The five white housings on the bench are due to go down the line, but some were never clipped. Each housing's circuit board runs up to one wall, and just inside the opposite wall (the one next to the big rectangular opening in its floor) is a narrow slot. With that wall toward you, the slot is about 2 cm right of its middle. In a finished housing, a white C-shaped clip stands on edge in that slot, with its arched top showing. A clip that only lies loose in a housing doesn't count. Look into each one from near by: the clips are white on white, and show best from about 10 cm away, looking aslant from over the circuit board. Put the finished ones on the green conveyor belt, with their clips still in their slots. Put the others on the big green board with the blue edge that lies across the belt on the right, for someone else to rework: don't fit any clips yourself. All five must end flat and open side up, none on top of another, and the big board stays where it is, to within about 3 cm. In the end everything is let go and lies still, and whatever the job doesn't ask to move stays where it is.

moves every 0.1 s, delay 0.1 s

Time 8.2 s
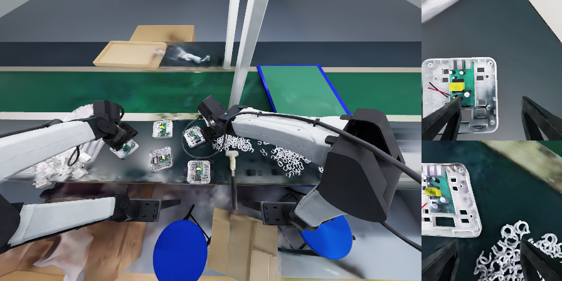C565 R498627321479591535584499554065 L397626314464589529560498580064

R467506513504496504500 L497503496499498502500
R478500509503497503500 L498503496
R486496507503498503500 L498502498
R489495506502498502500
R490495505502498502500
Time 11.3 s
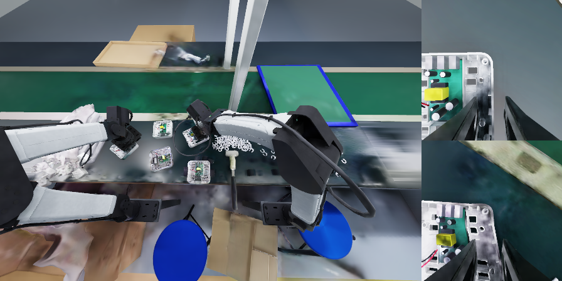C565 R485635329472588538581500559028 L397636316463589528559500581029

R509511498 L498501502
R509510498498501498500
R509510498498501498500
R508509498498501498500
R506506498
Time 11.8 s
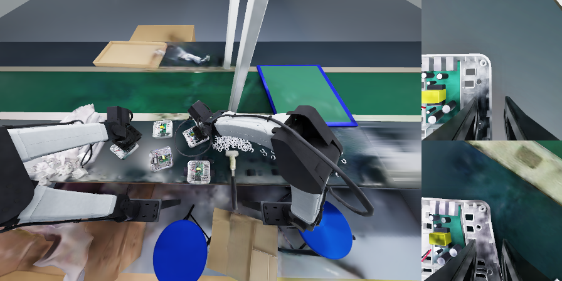C565 R487636329473588538581499559028 L397636316463588528559499581029

R502503499
R500500499
hold
hold
R500499500500500500472 L500500500500500500471
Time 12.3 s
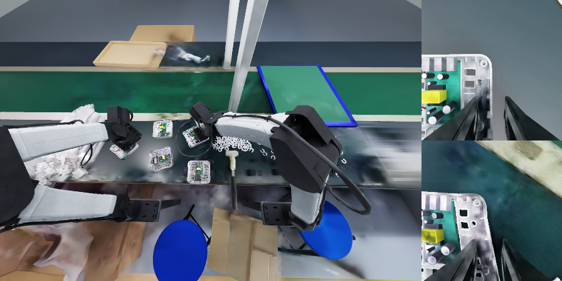C565 R488638328474589537581499558028 L397636316462588528559500581029

R500499500500500500471 L500500500500500500471
R500499500500500500490 L500500500500500500489
hold
hold
hold
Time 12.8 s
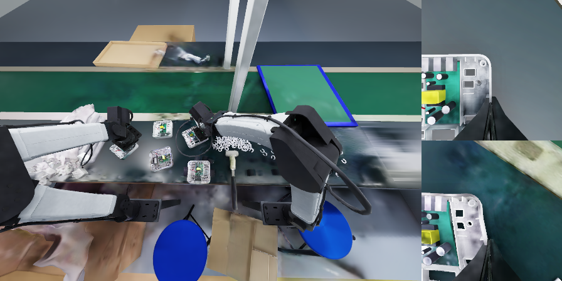C565 R488638328474589537581500558002 L397636316462588528559500581002

R500495499 L500495500
R500490499 L500491500
R500478500 L500479500
R500466500 L500466500
R500457500 L500458501
R498449502 L500455503
R496449504503500503499 L501465499
R495451505504500504499 L501475496
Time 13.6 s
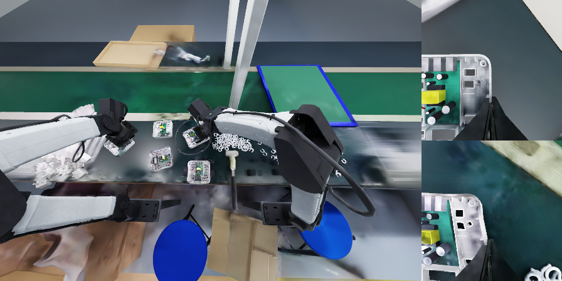C565 R489634327477592533581499558002 L397627318462588529559499581002

R496460504504500504499 L501484495
R497468503504500504499 L500487497
R497471503504500504499 L500487500
R495471504505500505499 L500487503
R495471505505500505499 L500486504503500500499
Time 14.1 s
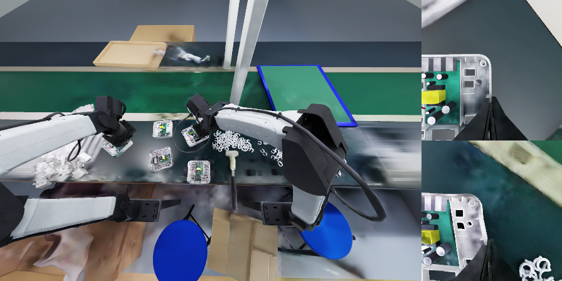C565 R489630327478592533581499558002 L397625315462589525559502581002

R495470505505500505499 L500486504503500500499
R496473505504500504499 L500488504503500500499
R496481504503500503499 L500493502
R497492503
hold
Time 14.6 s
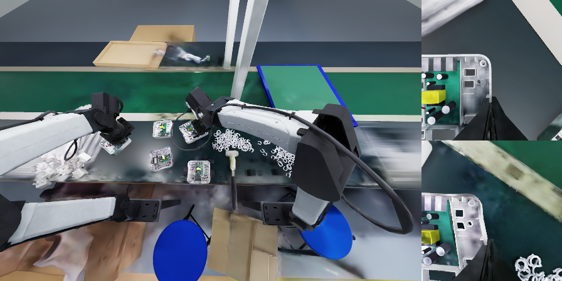C565 R487622329474589537581500558002 L397621317462588528559500581002

R500504499
R500504500
R500504500
R500504500
R500504500
R500503500
R500503500
R500503500
R500503500
R510502500500502500499 L502500507500503500499
R520500501 L503499513500505500499
R541498501500505500499 L506499525500510500499
R560492502500508500499 L508500535499515500499
R573483505502510502499 L512502548499521500499
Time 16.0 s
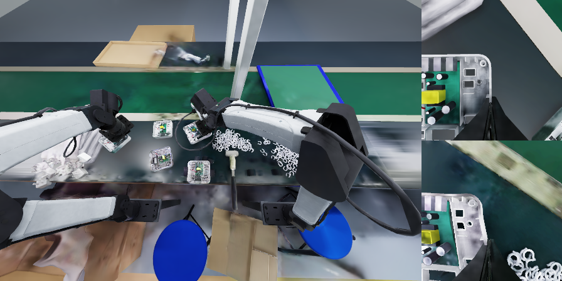C565 R498625328478591535584499554002 L397620322463588530563499578002

R576477508504510503499 L515502557499526500499
R578481509504509503499 L518502566500530500499
R577487509503508502499 L520503569500533500499
R577492509502508501499 L521504571499535499499
R576494509502507501499 L522506571499535500499
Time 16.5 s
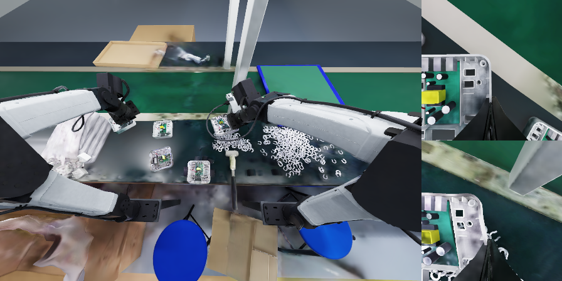C565 R533618333484590541593499538002 L401619347475588540584499555002

R575495510502506501499 L522508570499536500499
R575495511502506501499 L523512566498536500499
R574497513501506501499 L523515560497535500499
R572498513501505501499 L523517555496533499499
R571499515501505502499 L521526541495528499499
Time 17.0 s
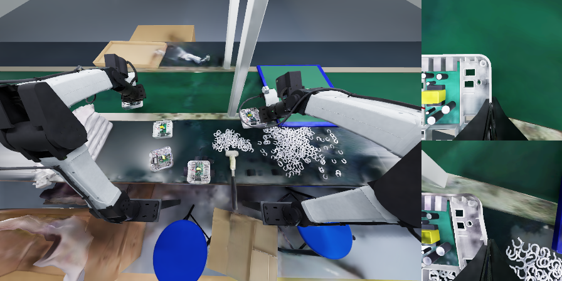C565 R567617340491589544598499522002 L406619376490587549598500520002

R570500520501505502499 L519535531495524499499
R569504523500505502499 L515544513495517499499
R569509521498505502499 L512547504495511499499
R568510520498505502499 L510539500497507499499
R569509519498505502499 L508533502499505499499
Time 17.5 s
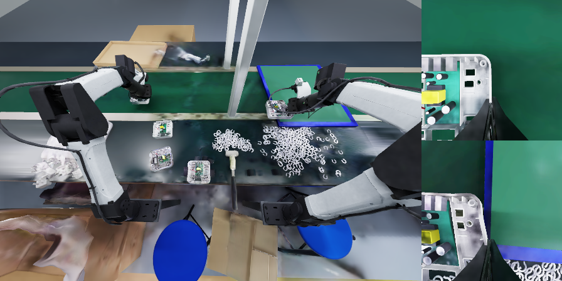C565 R600616350498588547600498507002 L409629383498589546600500503002

R567510519498506502499 L508529502500505498499
R564511518498506503499 L508528503500504498499
R544527512497503503499 L508524502500504498499
R525541505497501504499 L507521502500504499499
R506546498496499504499 L507519501500504499499
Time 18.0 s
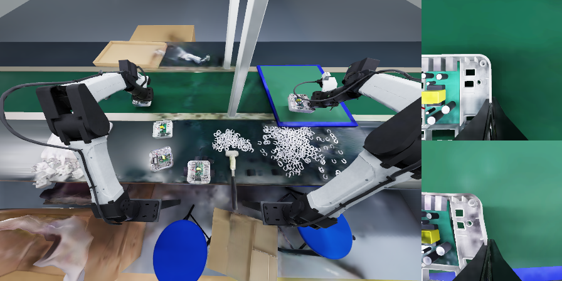C565 R627619357504588548600497496002 L409632384499588547600500502002

R495542500498497504499 L507518500499503498499
R493533500499497503499 L507518500499503498499
R493528500500497502499 L507517500499503498499
R494522500500498502499 L506516499499503499499
R493519499499498503499 L505512499
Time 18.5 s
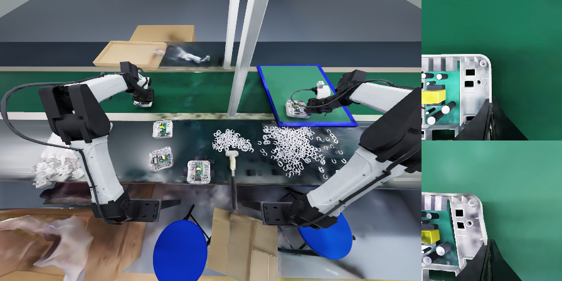C565 R628629357503589546600498497002 L410636384500589547600499500002

R493517499499498503499 L503505500
R492516498499498503499
R492515498498498503499
R492516497498498503499
R493514497498499503499
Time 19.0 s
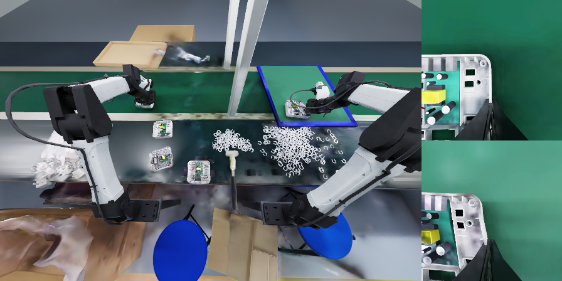C565 R628630358503588547600499497002 L411637384501588547600499499002

R494511497
R496504499
R498499501
hold
hold
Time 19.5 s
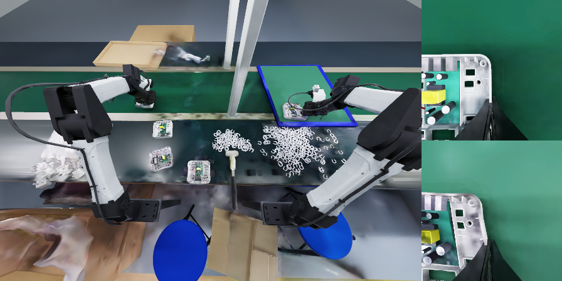C565 R626633357500589546600501498002 L411637384501588547600499499002

hold
hold
R501499500500500500527 L500500499499500500527
R501499500500500500527 L500500499499500500527
R501499500500500500518 L500500499499500500519
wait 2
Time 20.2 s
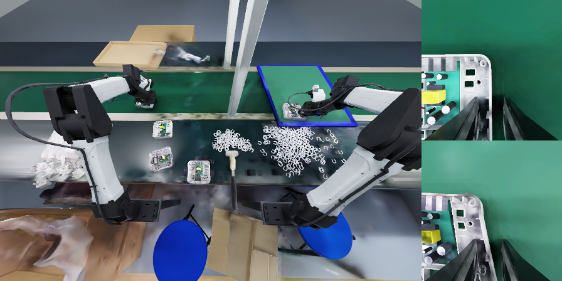C565 R626633357500589546600501499027 L411637384501588547600499499028

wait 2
R501489500 L500489500
R501478500 L500479500
R501461500 L500461501
R502445501 L500446501
R489439492 L509444484501498500500
R475438482 L519447466502497500500
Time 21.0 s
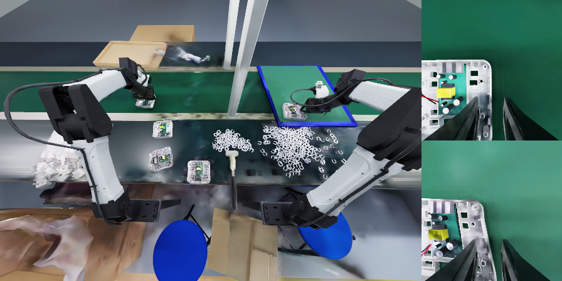C565 R627625358499589545600501499027 L411628384502589545600499498028

R451454466502500499506 L533463442501496500515
R435475457502501499506 L541471435504495500515
R428494452501502499506 L542479437507493501515
R433498458503503498500 L540484443509492501507
R439495464505504497505 L536487448511491500511
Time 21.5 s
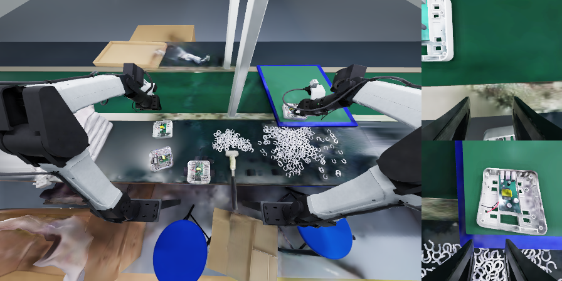C565 R600617340496590543600503503035 L429625354502593537600499498049

R442491466507506497500 L534489451511490500507
R442490466508506497506 L527494461511490500508
R441492465508507497500 L521499470511490499505
R441495464507508498505 L512500483511490499505
R443497463506509498500 L506498491510491499500
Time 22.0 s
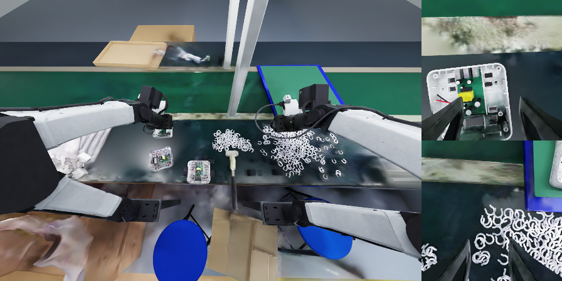C565 R569618323495589545600502507043 L442630332499592539600500502061

R444498463506510498505 L502490502510492499500
R445498462506511498500 L499485508510493499500
R446499462506511498505 L497483509509495499500
R448500461506512498500 L497484507508496499500
R451502460506513498506 L497485505507496499500
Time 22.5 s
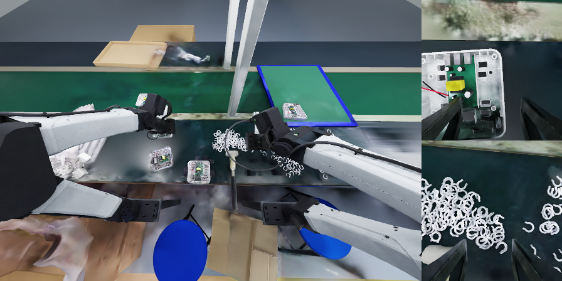C565 R542619307494588548599501510049 L443631331498591541600500506062

R451503461505514498500 L497485505507497500500
R451504463505514498505 L498487504506497500500
R446499467507514499500 L498493503503498500500
R446498470508513500505
R448500472508513499500 L500502499
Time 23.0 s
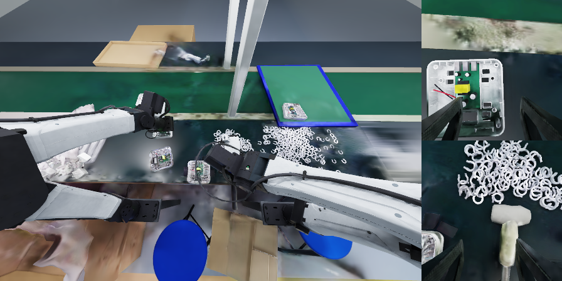C565 R514623287496587548600499509056 L443627333497588547600499509062

R461506478508512499500 L500502499
R471510483508511498500 L500502499
R485509491507509498500 L500502499
R491506497507508498500 L500502499
R498499503507506498500 L500502499
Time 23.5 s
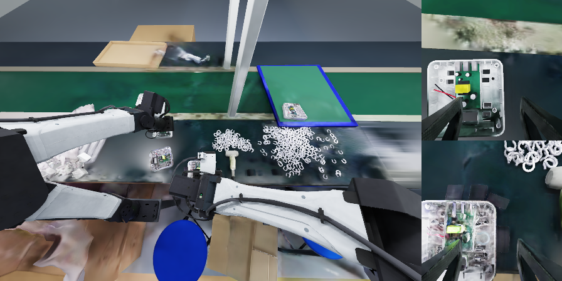C565 R495630275499587550600500502059 L442627333497588547600499509062

R502495507507504498500 L500502499
R505493508507503498500 L500502499
R505493508507502497500 L500502499
R505493508506502497500 L500502499
R505493507506502497500 L500502499
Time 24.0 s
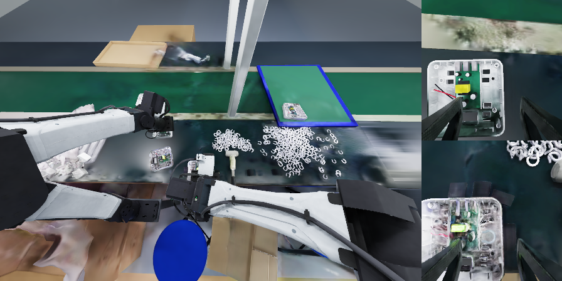C565 R494630276500586551600500500059 L442627333497588547600499509062

R504494506505502497500 L500502499
R504496505504501498500 L500502499
R503498503 L500502499
R502500501
hold
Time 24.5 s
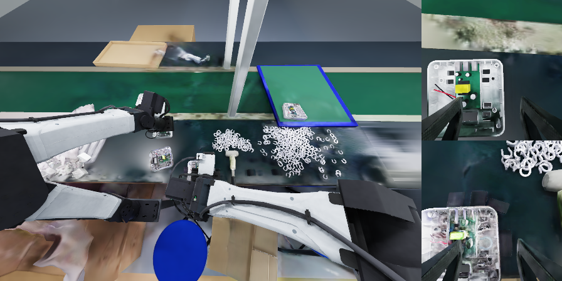C565 R495628277502583555600499498059 L442627333497588547600499509062

hold
R500501499
R500501499
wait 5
R502502499499499500469 L503501500500500500466
R504502499499499500469 L505502502500500500466
R506502498499499500483 L508503503500499500481
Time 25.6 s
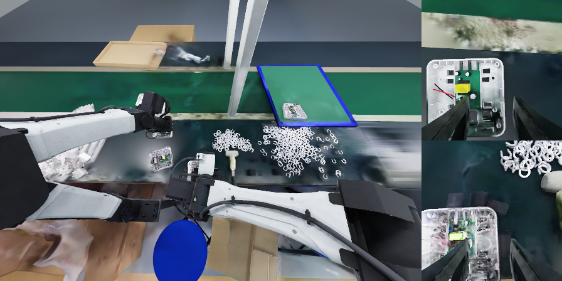C565 R496628277503583556600498498029 L443628333496589546600499509029

R507502498 L510503505
R505500499500498500500 L510500507502498500500
R503498499 L508496509503497500500
R501502500500498502500 L505497511504497499500
R500505500500498503500 L502500512505497499500
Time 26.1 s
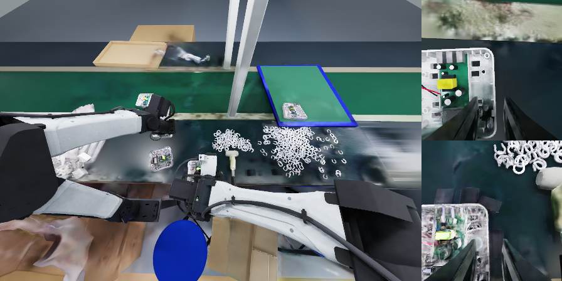C565 R498630277505583555600495499029 L446632331496590543600500508028

R498506500500499503500 L501503512505497500500
R498504500500499503500 L501501511505498500500
R497504501 L500502509505498500500
R499507500 L500502507504498500500
R500509500 L500504507504498500500
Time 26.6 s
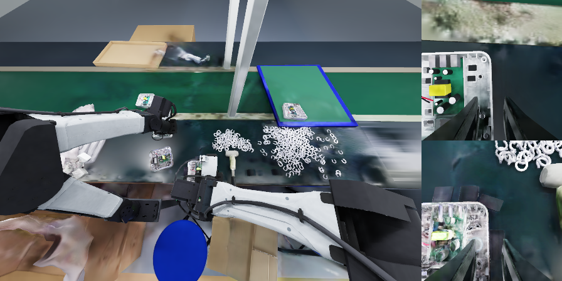C565 R498633277503583556600497499029 L446634333497590544600499509028

R500510500 L499505506504498500500
R500510500 L499503506504498500500
R500509500 L500502507504498500500
R500507500 L500499508504498500500
R501505500 L500498507504498500500
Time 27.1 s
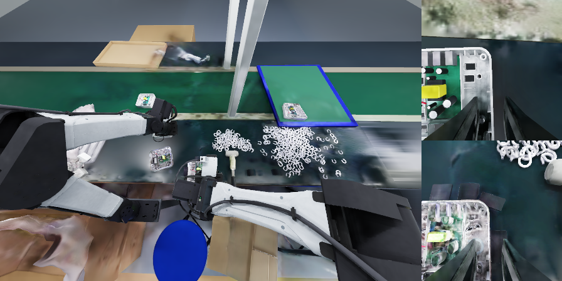C565 R498635277502583556600498499029 L446637332497590544600499509028

R501504500 L499498506503498500500
R502504500 L499498505503498500500
R502504499 L499498505503498500500
R502503499 L499498505503498500500
R501502500 L499498504
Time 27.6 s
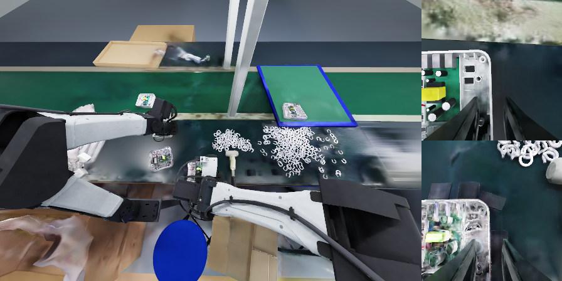C565 R498635277502583556600498500029 L446636333497589545600499509028

L499498503
L500499502
hold
hold
hold
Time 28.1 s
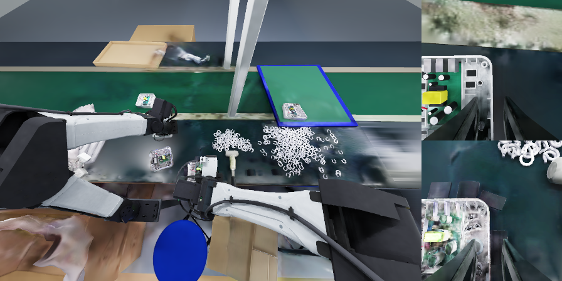C565 R498636277502583556600498500029 L446636334496588547599499511028

R500501499500500500471 L500500499499500500472
R500500500500500500471 L501500500499500500472
R500500500500500500490 L500500500499500500490
hold
hold
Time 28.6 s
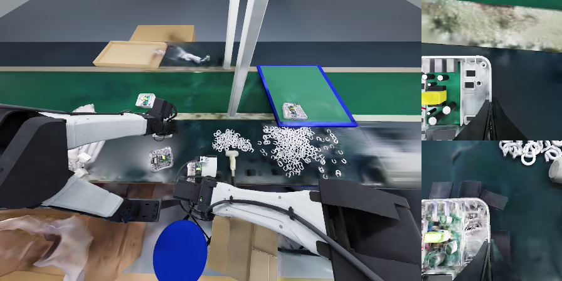C565 R498636277501583556600499500002 L446636334496588547599499511002

hold
R501496500 L500495500
R501491500 L500491500
R501479500 L500479500
R500466500 L501467501
R500458500 L501458502
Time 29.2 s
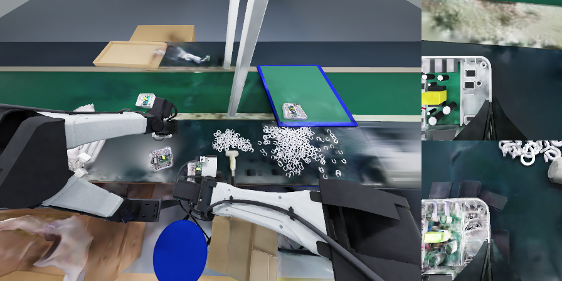C565 R498635277502583555600497500002 L446635333495590544599501511002

R498452501 L502452503504501499499
R496457501501500504499 L502457503504501499499
R496464502501500504499 L501467501503501499499
R496474501501501504499 L500478500
R495479501501501504499 L500483500503501499499
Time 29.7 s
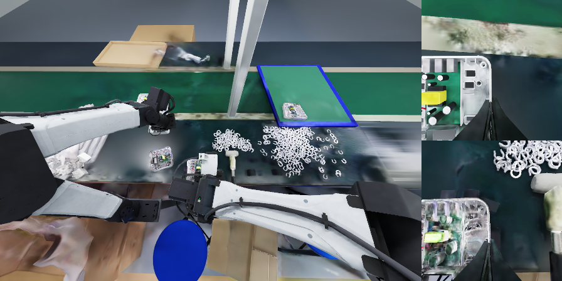C565 R499626276505584554600494501002 L446626334494590543599501511002

R493480502502501505499 L501482502504501499499
R492481503502501506499 L502481504505501498499
R491481503502501507499 L502481505505501498499
R491481503502501507499 L502481505506501498499
R491482503502501506499 L502483505505500498499
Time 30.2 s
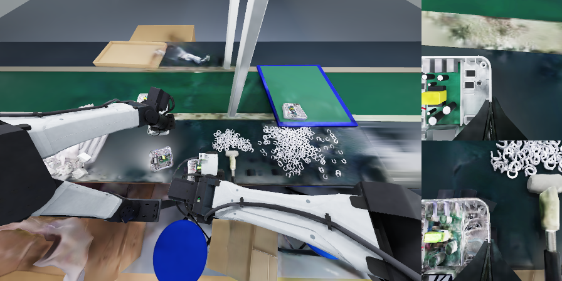C565 R499625276505584554600493501002 L446625333494590543599501511002

R494487502501500505499 L502489505504500499499
R498494501 L502496503
hold
R502503500
R502504500
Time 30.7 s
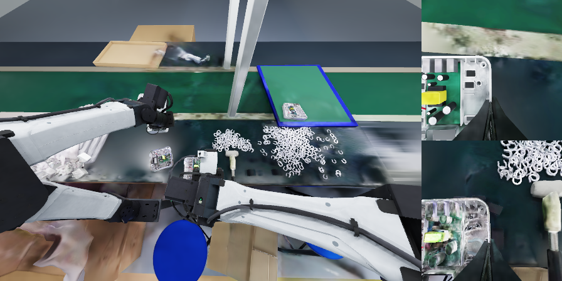C565 R497620277500583555600499501002 L446621334496589546599499511002

R503503500
R503503499
R503503499
R502503500
R501502500
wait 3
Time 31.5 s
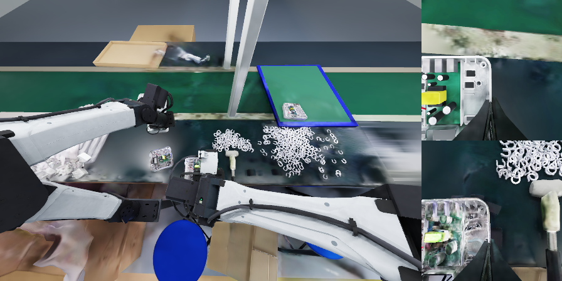C565 R498621277501583555600498501002 L446621334496588547599499511002

hold
R508500504 L504501496
R517499509 L509501492499498500499
R535496519 L520500485499495500499
R546491526 L527499479499493500499
R556488532 L535498471498489500499
R559488535501498502499 L538496467498486500499
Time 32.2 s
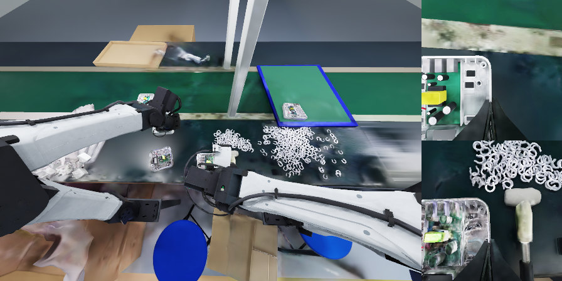C565 R515620284505584554600496497002 L457621329495588547599499511002

R559489536501496502499 L540496465499483500499
R557491536501494501499 L540499463498481501499
R556492536501492501499 L537506461497480502499
R555492537501491501499 L535511460496479504499
R554492538501490501499 L533512460496479505499
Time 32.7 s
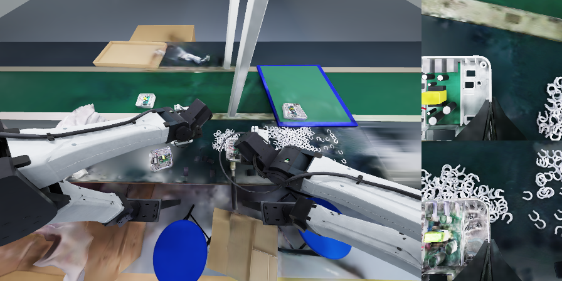C565 R547617298508584553599497490002 L481618315493587548597495524002

R552492540501488501499 L532511461497478505499
R551492541502487502499 L529512462497479505499
R550493542503486502499 L526513463497479506499
R550492545504486502499 L513523470497482507499
R550491549504485502499 L503533477497486508499
